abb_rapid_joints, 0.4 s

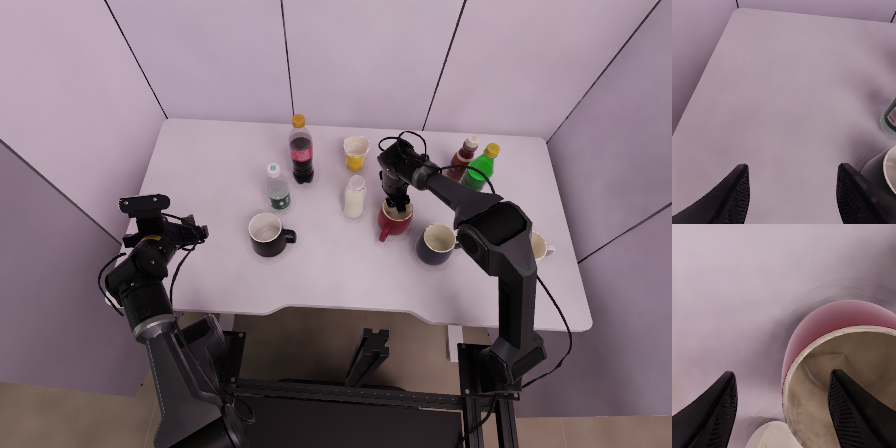R joints 33 124 -94 -15 60 116, 402 -95 89, 21 -13 -97, -96 -23 -18, 50. L joints 34 37 -31 -25 44 32, 210 367 243, 73 15 -66, 19 -98 -1, 49. Camera -125 46 925, 46 0 -89, 5 -100 2
T_ROB_R: MoveAbsJ [32.6,124.5,-94.4,-15.0,59.7,115.7], vmax, fine, tool0;
T_ROB_R: g_MoveTo 49.6;
T_ROB_L: MoveAbsJ [33.9,36.9,-31.4,-24.7,43.8,31.5], vmax, fine, tool0;
T_ROB_L: g_MoveTo 49.4;

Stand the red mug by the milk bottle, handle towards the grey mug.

T_ROB_R: MoveAbsJ [32.5,125.7,-93.5,-15.4,58.1,115.9], vmax, fine, tool0;
T_ROB_R: g_MoveTo 0.0;
T_ROB_L: g_MoveTo 50.1;
